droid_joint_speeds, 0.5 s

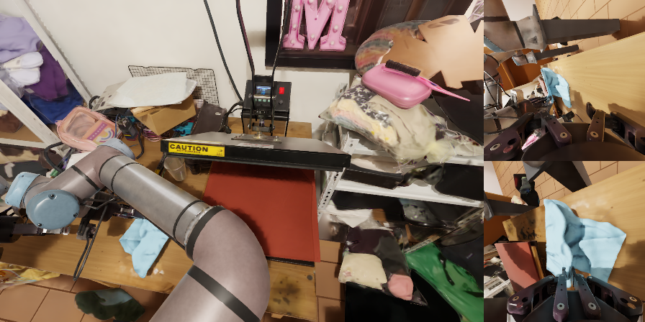R joints 152 -30 36 -72 -116 76, 347 363 94, 22 -54 -81, 20 84 -50, 13. L joints 144 -57 100 -76 -134 88, 283 610 86, 22 -89 -39, 27 44 -86, 74. Camera 73 1 752, 61 11 -78, 11 -99 -5

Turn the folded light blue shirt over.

[0.01, -0.08, 0.14, -0.17, -0.02, -0.04, 1.00, 0.00, 0.00, 0.00, 0.00, 0.00, 0.00, 0.15]
